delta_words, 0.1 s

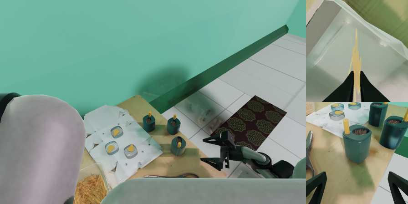R 215 585 292, -88 36 30, 32 0 95, 85. L -389 615 -59, 10 99 -2, -16 0 -99, 9. Base. Camera 653, 0 72 69, 100 0 0

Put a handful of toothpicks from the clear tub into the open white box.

R tipaway 0 open 1 L down 10 tipaway 0 close 6
